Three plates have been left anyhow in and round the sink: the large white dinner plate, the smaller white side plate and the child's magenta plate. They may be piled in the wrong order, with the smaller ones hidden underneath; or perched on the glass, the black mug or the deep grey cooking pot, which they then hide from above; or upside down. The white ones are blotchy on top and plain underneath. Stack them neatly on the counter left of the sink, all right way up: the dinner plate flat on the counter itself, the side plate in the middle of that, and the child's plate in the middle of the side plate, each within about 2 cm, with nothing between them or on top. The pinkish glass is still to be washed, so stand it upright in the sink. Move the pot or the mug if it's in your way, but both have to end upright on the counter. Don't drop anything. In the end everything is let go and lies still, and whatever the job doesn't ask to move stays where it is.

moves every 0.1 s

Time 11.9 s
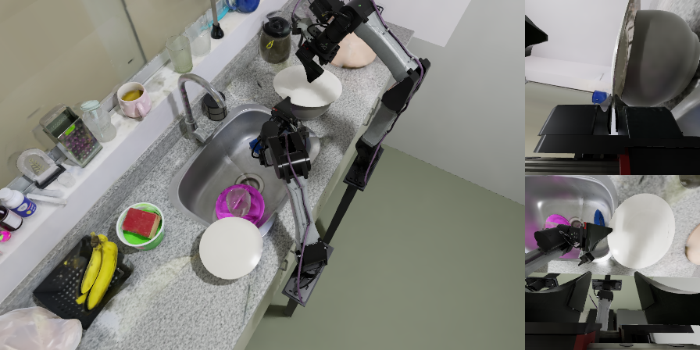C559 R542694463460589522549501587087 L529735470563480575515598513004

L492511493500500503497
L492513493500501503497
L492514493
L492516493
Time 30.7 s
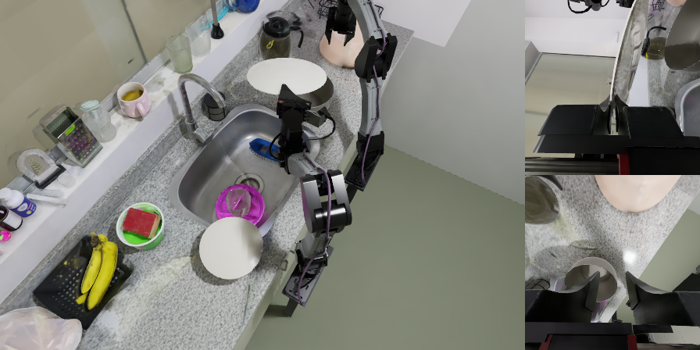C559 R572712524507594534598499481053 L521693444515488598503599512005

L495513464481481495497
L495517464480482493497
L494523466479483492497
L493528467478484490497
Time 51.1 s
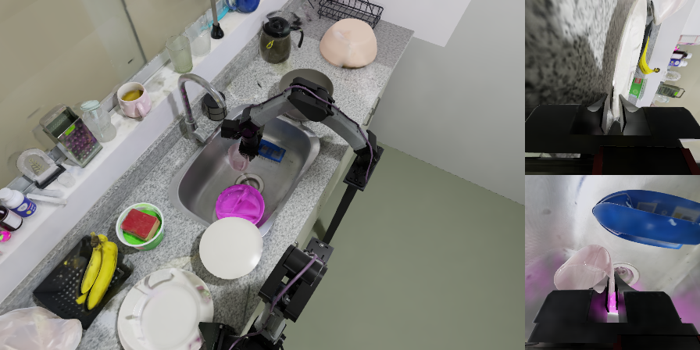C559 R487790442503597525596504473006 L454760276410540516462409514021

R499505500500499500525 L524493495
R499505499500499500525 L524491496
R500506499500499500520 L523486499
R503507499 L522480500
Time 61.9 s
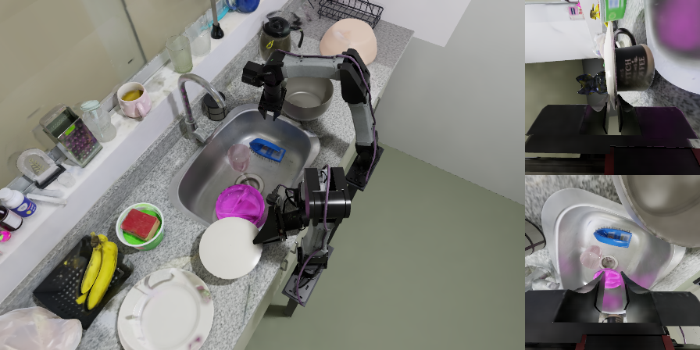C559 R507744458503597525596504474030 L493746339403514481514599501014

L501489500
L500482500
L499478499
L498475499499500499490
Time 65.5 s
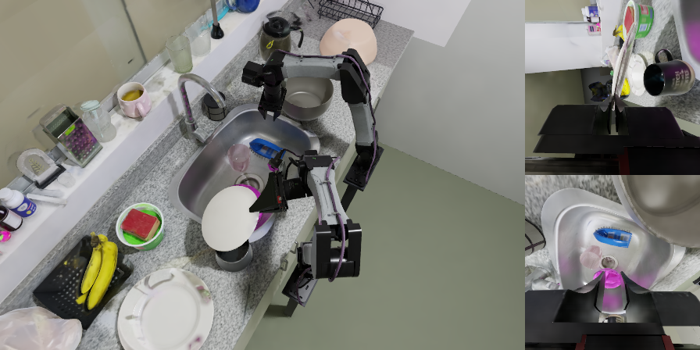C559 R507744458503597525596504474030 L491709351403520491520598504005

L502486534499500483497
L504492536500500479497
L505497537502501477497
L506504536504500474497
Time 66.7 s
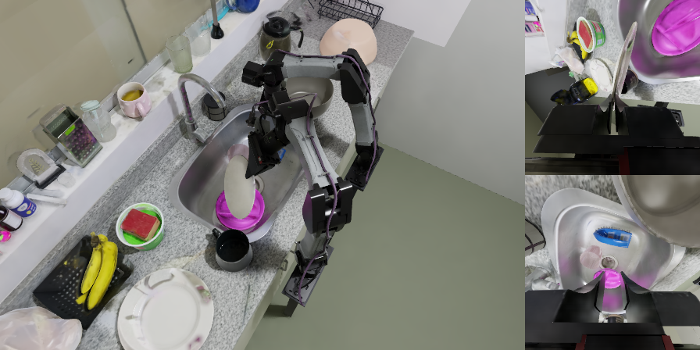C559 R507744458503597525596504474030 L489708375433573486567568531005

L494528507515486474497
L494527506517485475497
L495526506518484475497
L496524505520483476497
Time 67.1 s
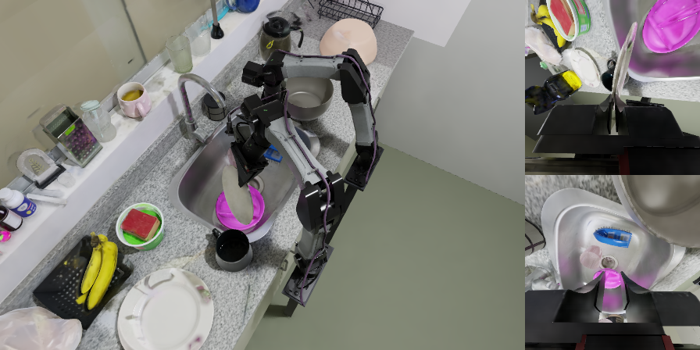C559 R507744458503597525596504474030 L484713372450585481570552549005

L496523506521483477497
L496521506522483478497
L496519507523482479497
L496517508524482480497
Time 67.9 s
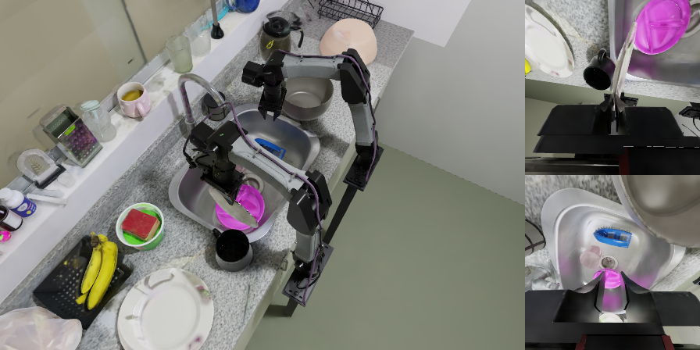C559 R507744458503597525596504474030 L475720360483598488551519584005

L495505511530481486497
L495502511531481487497
L494500512532481489497
L493498512533481490497
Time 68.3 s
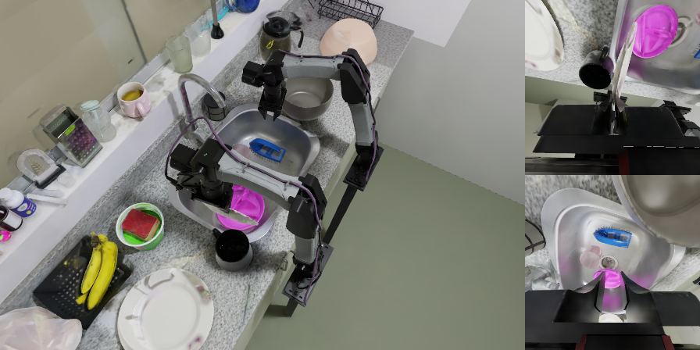C559 R507744458503597525596504474030 L471720354492600499531503595005

L492496512534481492497
L491493511535480494497
L490491510535480497497
L489488509536480499497
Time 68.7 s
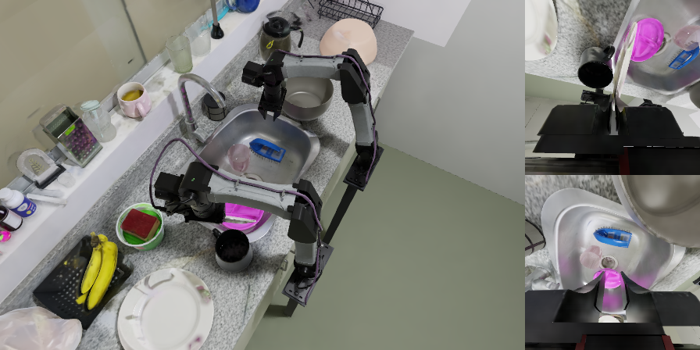C559 R507744458503597525596504474030 L468720346498599512507488599005

L487484509536480503497
L484480507537480507497
L482478506536480511497
L480477503536480513497
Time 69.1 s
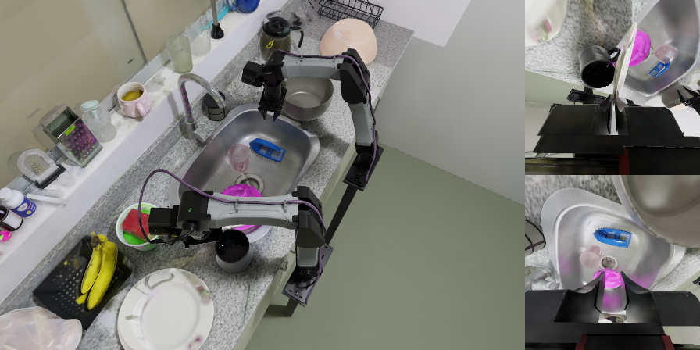C559 R507744458503597525596504474030 L466719337494596526482473595005

L478478502535481515497
L475479498535481517497
L472480496534481518497
L470482492533480520497
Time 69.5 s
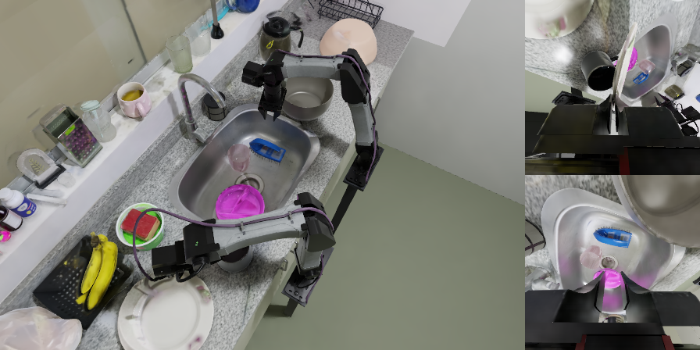C559 R507744458503597525596504474030 L463720326483591537461460583005

L469483489531480522497
L469485487529481524497
L467485485527482525497
L466486483525484526497
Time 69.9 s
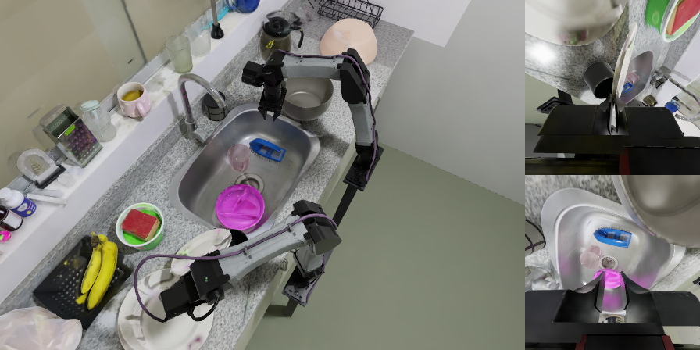C559 R507744458503597525596504474030 L461725314470586541443449565005

L466487482524485527497
L466489480522486527497
L466492479521487527497
L466494477519488527497
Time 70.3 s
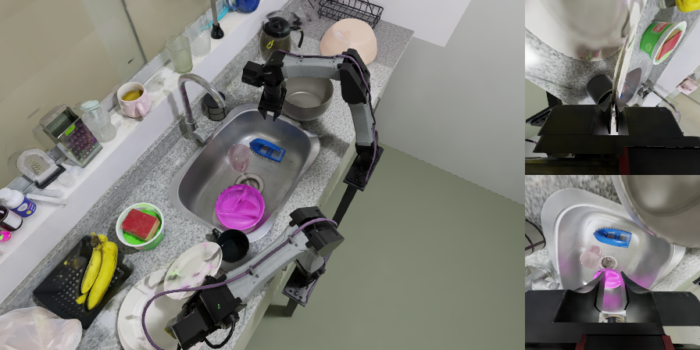C559 R507744458503597525596504474030 L458729302456581539435442549005

L466496476518488527497
L466498475516489526497
L466497474515490527497
L465497474513492527497
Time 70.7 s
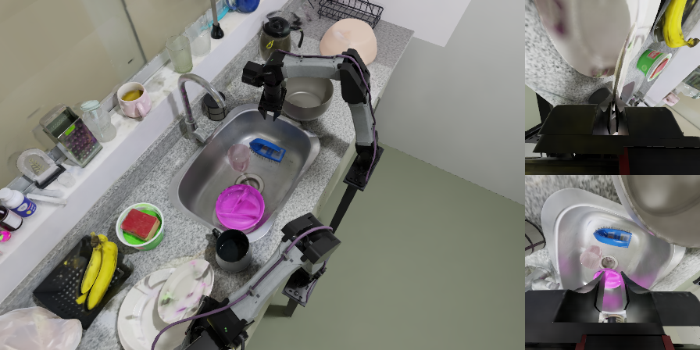C559 R507744458503597525596504474030 L455737290447578533430438535005

L467495477511493527497
L469490484510496526497
L471487489509499526497
L473485492508501525497
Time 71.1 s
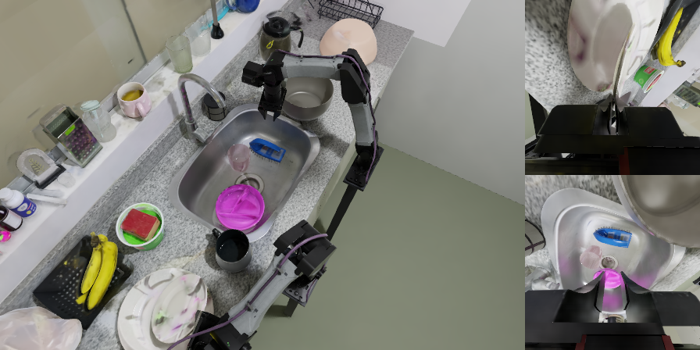C559 R507744458503597525596504474030 L452742282441576528429435527005

L475485494508501524497
L478486496508502523497
L480485499507503522497
L482485500507503521497
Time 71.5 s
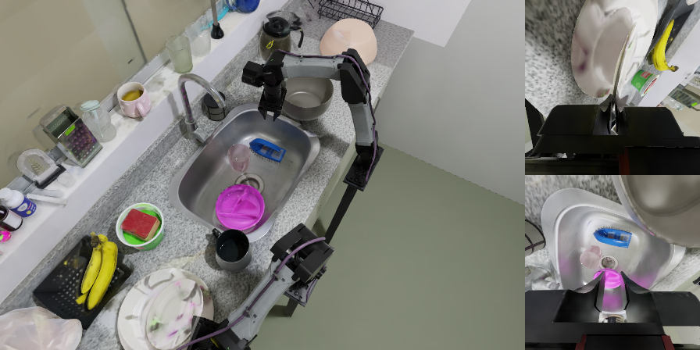C559 R507744458503597525596504474030 L450743279438574526430432524005

L483486500506503520497
L483488499506503519497
L483489498506503519497
L484490498506503518497
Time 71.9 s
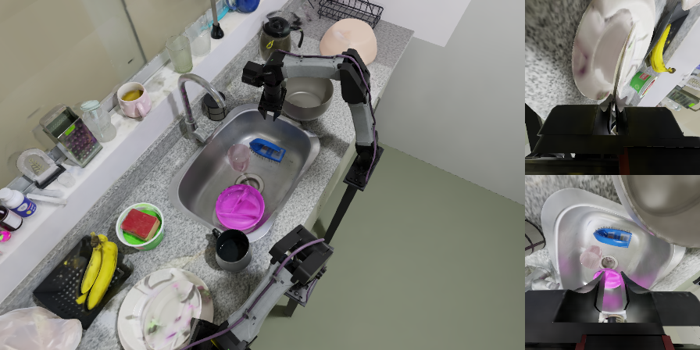C559 R507744458503597525596504474030 L449744278436572525431431523005

L485489499505504518497
L486488500505504517497
L487488501505504517497
L487487502504504517497
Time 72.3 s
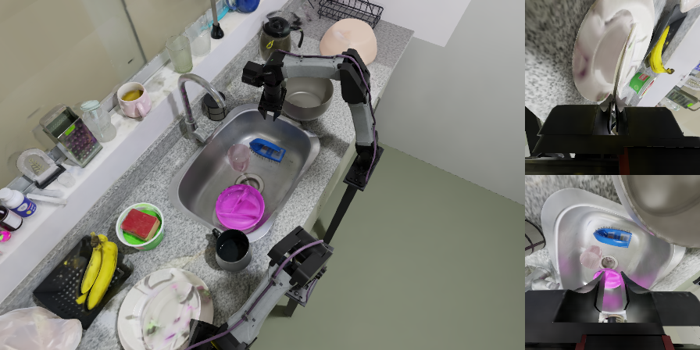C559 R507744458503597525596504474030 L449745278435572526432430522005

L488487502504504517497
L488487502505504516497
L488486503504504516497
L487485503504505515497
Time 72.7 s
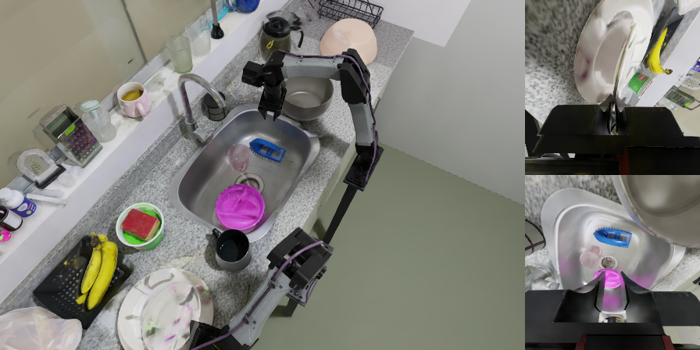C559 R507744458503597525596504474030 L449746277433570526433428521005

L488483504503505514497
L488482505503505513497
L490482507503505512497
L492482509504505510497
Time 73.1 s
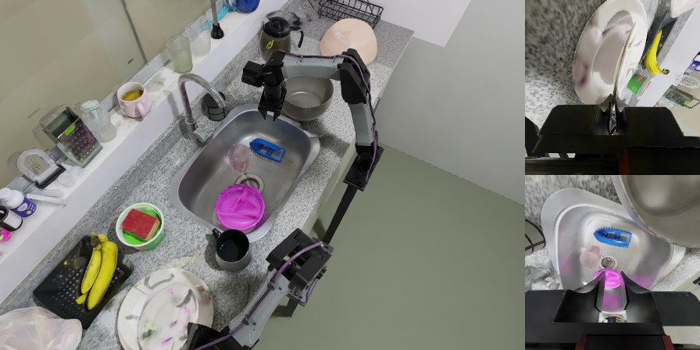C559 R507744458503597525596504474030 L447745276430567525437426522005

L494484510505505508497
L496487509504504507497
L497489507503503505497
L498491505502502504497
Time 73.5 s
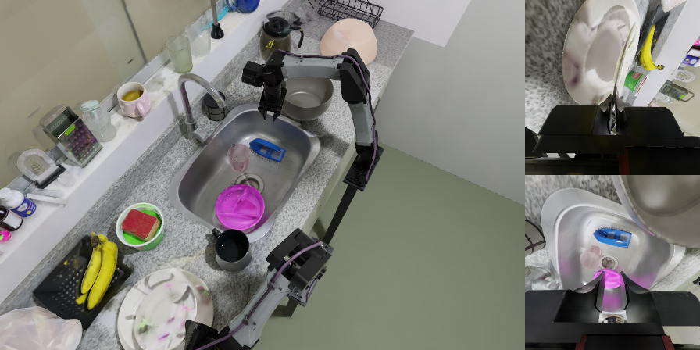C559 R507744458503597525596504474030 L446743277427562529441422521005

L499494504
L499496502
L500497501
L500498501
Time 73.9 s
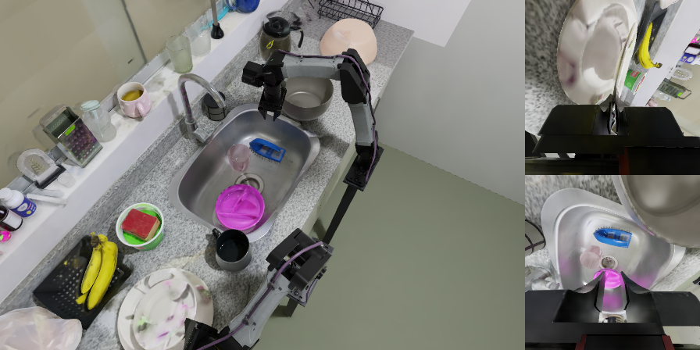C559 R507744458503597525596504474030 L446742278427561531443421521005

L500498500
L500498500
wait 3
L500504500
L499511500501500500497
L498517500
L496521500502501499497
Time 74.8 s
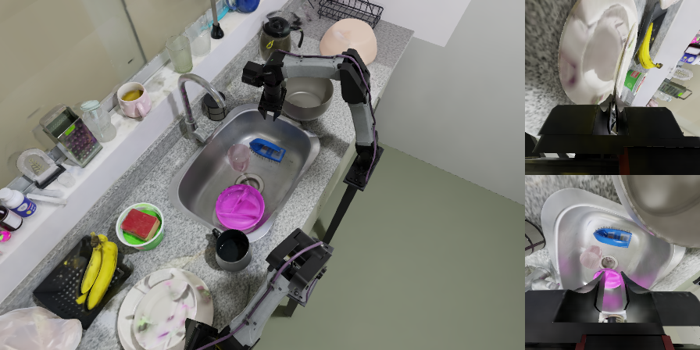C559 R507744458503597525596504474030 L446743278426560530443420521005

L496525500503501498497
L496530501504501498497
L497528502504501497497
L498522503504501497497
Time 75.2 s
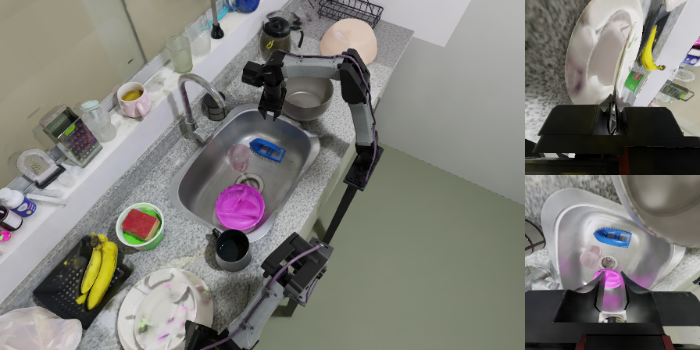C559 R507744458503597525596504474030 L445747277426560530443420520005

L498515503503501498517
L498513503503501498517
L499514503503501497513
L501517502502500496500
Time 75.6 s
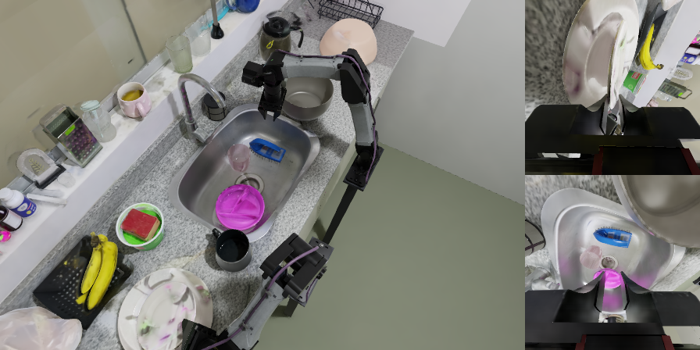C559 R507744458503597525596504474030 L444747278425558532445419520021

L501516502502500496500
L501513502501500496500
L500514502500500497500
L500517501
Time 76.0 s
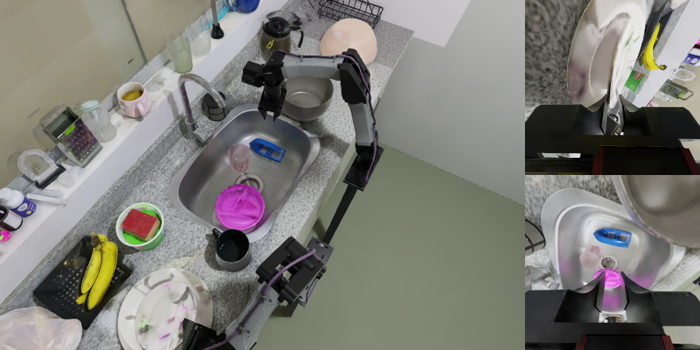C559 R507744458503597525596504474030 L444750278427559533444419519021

L500520500
L500522499
L500521499
L499521498
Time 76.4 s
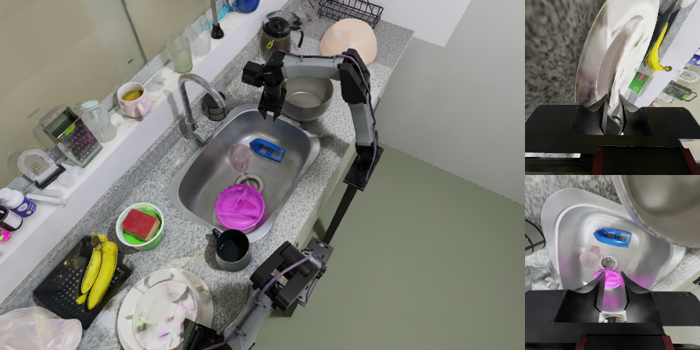C559 R507744458503597525596504474030 L444756279427559534443420519021

L500516498
L501511497
L508503495
L515499492
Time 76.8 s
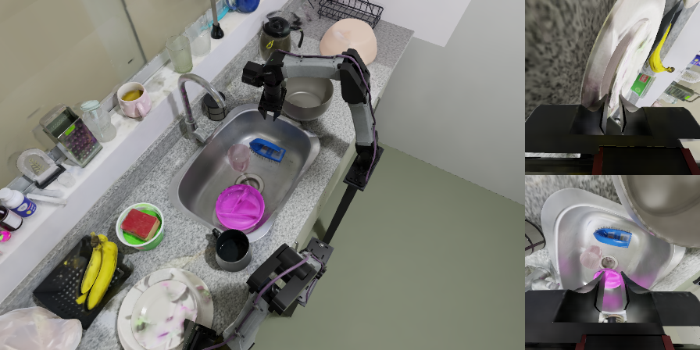C559 R507744458503597525596504474030 L443758279427559534444419519021

L522495490
L528490490
L530469490
L528447493
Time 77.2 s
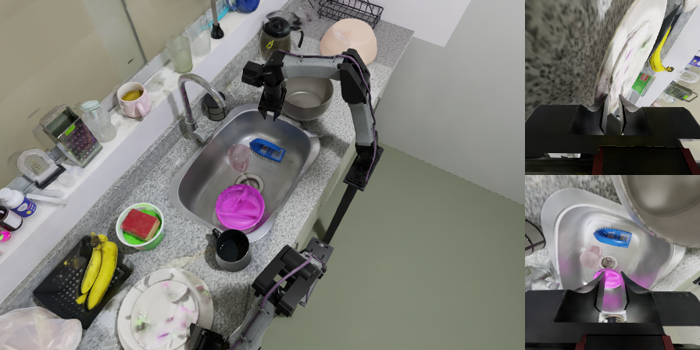C559 R507744458503597525596504474030 L449756276427560533443420518021

L520451496
L513465497
L512486502
L513496503502500496500
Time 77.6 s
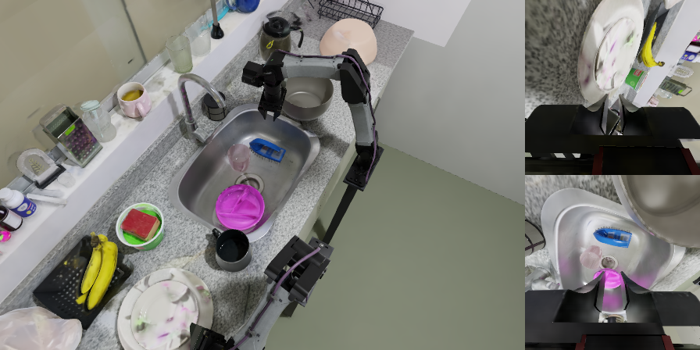C559 R507744458503597525596504474030 L450746275426559533445419520021

L511495500501499497500
L509495499
L507495498
L505494498
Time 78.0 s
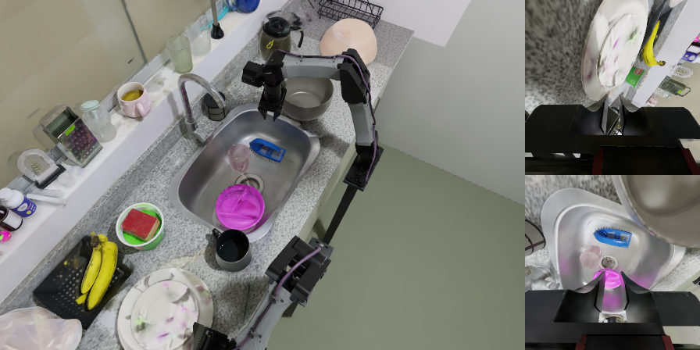C559 R507744458503597525596504474030 L452746275427560534443420518021

L502495498
L501497498
L499499498
L500501498
